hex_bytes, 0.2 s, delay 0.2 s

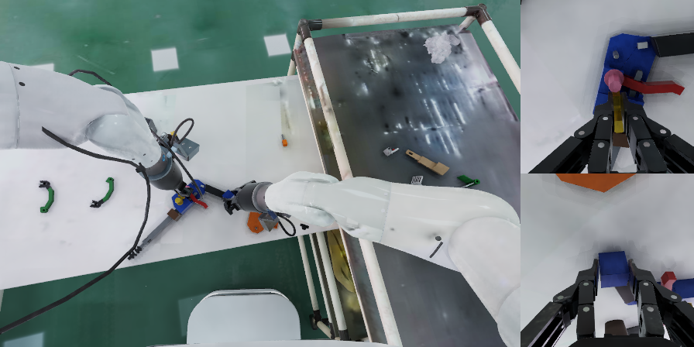R -54 789 184, -41 89 21, -65 -12 -75, 30. L -195 752 189, 0 100 0, 89 0 -46, 8. Camera 809, 5 95 32, 100 -5 0

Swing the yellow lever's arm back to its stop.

800800800800800800C098008008007F97EE78BC32
